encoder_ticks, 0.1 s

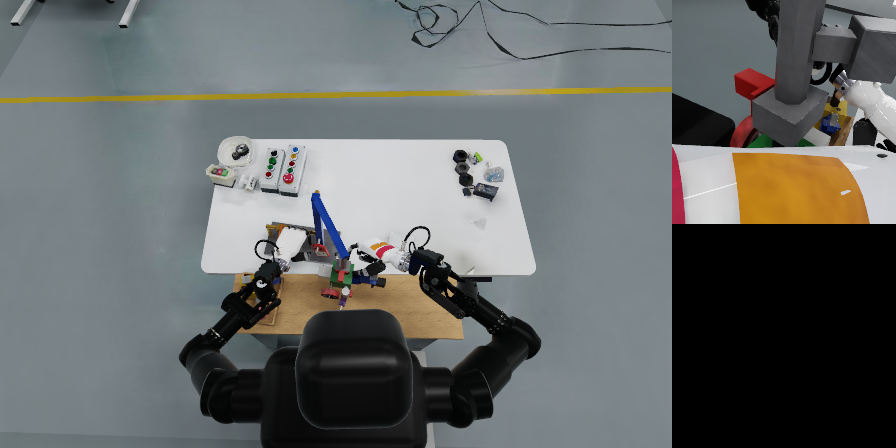R joints 36 -34 49 110 -71 24 -21, 343 -26 233, -38 84 -38, 88 46 13, 33, tips -71 110 181, -80 171 201, -69 120 144, -87 119 134, -108 124 126. L joints -22 22 -47 -91 126 -7 21, 455 107 91, 8 -62 -78, 99 -4 14, 25, tips -1 142 170, 5 192 183, 17 144 132, 32 153 122, 53 161 116. Camera -15 8 1237, 44 1 -90, 1 -100 -1
2456,1657,2604,3300,1235,2316,1814,33,-71,110,181,-80,171,201,-69,120,144,-87,119,134,-108,124,126,1800,2295,1511,1016,3478,1972,2284,25,-1,142,170,5,192,183,17,144,132,32,153,122,53,161,116

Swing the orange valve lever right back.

2456,1657,2604,3300,1235,2316,1814,37,-71,110,181,-80,171,201,-69,120,144,-87,119,134,-108,124,126,1800,2295,1511,1016,3478,1972,2284,31,-1,143,170,5,191,183,17,144,132,32,153,122,53,161,116
